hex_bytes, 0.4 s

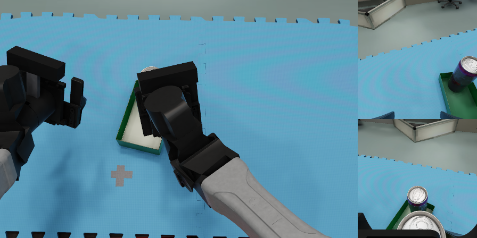R -29 710 327, -24 51 83, 96 3 26, 55. L -230 729 359, 28 54 79, 94 3 -35, 74. Camera 918, 0 92 39, 100 0 0

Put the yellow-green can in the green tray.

81C60494B7F77FB7FF7197BF7107307967F8829024
